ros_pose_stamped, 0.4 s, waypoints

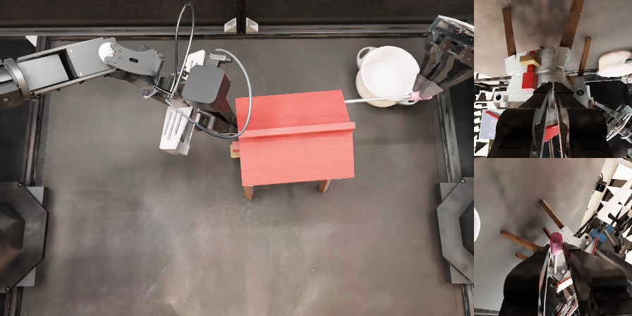R 225 -299 169, -65 46 -61, -70 -5 71, 12. L 169 10 162, -21 -74 -64, 96 -27 0, 0. Camera 4 -1 705, 20 1 -98, -1 -100 -1
right_pose: {position: {x: 0.2251, y: -0.2992, z: 0.1695}, orientation: {x: 0.583, y: -0.682, z: -0.429, w: 0.110}}
right_gripper: {position: 0.0120}
left_pose: {position: {x: 0.1686, y: 0.0102, z: 0.1619}, orientation: {x: 0.723, y: 0.545, z: -0.338, w: 0.256}}
left_gripper: {position: 0.0000}

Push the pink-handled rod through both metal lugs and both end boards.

right_pose: {position: {x: 0.2261, y: -0.2850, z: 0.1703}, orientation: {x: 0.586, y: -0.680, z: -0.427, w: 0.108}}
right_gripper: {position: 0.0000}
left_pose: {position: {x: 0.1686, y: 0.0102, z: 0.1620}, orientation: {x: 0.723, y: 0.545, z: -0.338, w: 0.257}}
